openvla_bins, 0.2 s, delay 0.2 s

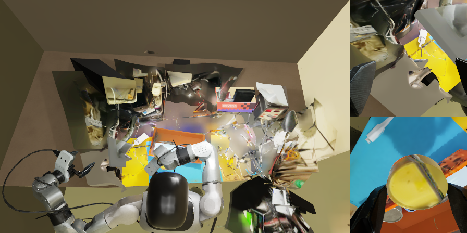R -50 212 1023, 1 38 92, -69 -67 29, 62. L -354 165 856, 45 -39 80, 85 47 -25, 82. Camera 1113, 0 -40 -92

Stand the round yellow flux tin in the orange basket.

134 123 129 128 128 128 156 128 128 128 128 128 128 255
